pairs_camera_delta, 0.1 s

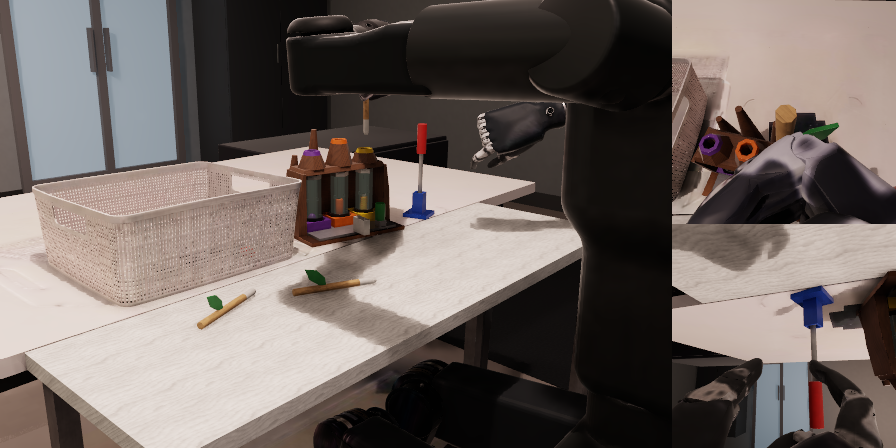R 272 -108 1212, -37 44 82, -87 14 -47, 34, tips 7 92 171, 8 147 180, -12 101 122, -23 102 122, -37 101 124. L 57 -229 1194, -52 50 69, 70 -22 68, 8, tips 29 115 161, 30 150 165, 30 111 106, 50 114 101, 65 118 97. Camera 357, 0 -96 -28

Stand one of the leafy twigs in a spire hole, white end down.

R: grip=+7 thumb thumb_x=+0 thumb_y=+1 thumb_z=+0 index index_x=+0 index_y=+0 index_z=+0 | L: position x=-1 y=+3 z=+13 rotation rx=+0.0 ry=+0.5 rz=+1.7 grip=-8 thumb thumb_x=+0 thumb_y=+0 thumb_z=+0
